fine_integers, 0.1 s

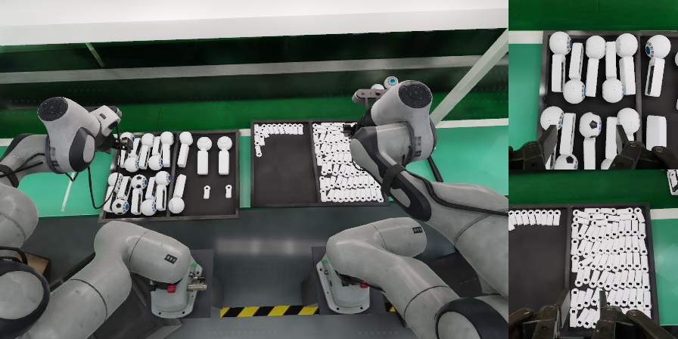R 370 -335 305, 34 0 -94, -2 -100 -1, 36. L 375 481 247, 26 1 -96, 3 -100 0, 68. Camera -168 2 1109, 47 1 -89, -2 -100 -2
36962,-33526,30534,-30921,390,-5394,3611,37477,48123,24663,-31094,-515,-4174,6790

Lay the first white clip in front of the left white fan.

36235,-33769,30935,-30932,192,-5470,3639,37483,48121,24663,-31088,-510,-4159,6759
